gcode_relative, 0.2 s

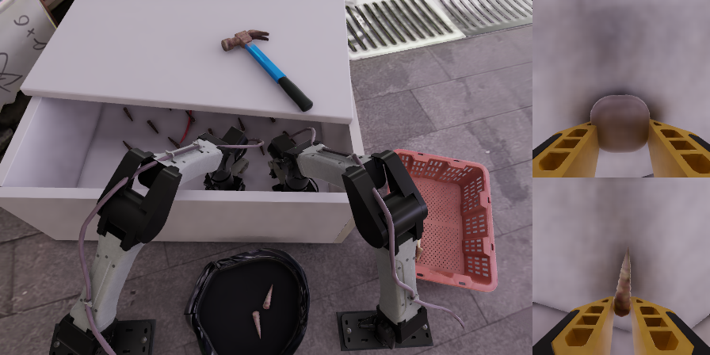R 330 -126 78, -8 -1 -100, 39 -92 -2, 14. L 370 54 56, -4 -10 -99, -46 -88 11, 41. Camera 13 12 926, 43 -8 -90, -4 -100 7

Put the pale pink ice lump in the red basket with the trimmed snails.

T1 G91 G1 X-0.3 Y-0.5 Z-6.2 A-0.1 B0.2 C-0.5 S0.0
T2 G91 G1 X-0.2 Y-0.7 Z-2.3 A-0.1 B-0.2 C0.0 S0.0
